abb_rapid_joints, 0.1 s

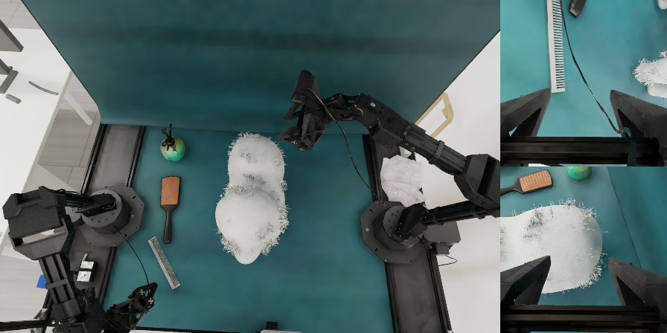R joints -29 -12 5 12 54 -17, 176 -69 353, 18 69 -70, 97 -25 0, 56. L joints -69 16 15 28 98 152, -228 273 129, 69 -25 -68, 41 -64 65, 56. Camera -256 8 1010, 43 1 -90, 5 -100 2
T_ROB_R: MoveAbsJ [-29.1,-12.1,4.7,11.9,53.5,-16.9], vmax, fine, tool0;
T_ROB_R: g_MoveTo 55.8;
T_ROB_L: MoveAbsJ [-69.4,16.0,14.6,28.5,97.7,151.7], vmax, fine, tool0;
T_ROB_L: g_MoveTo 56.0;

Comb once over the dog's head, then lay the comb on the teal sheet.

Stop;
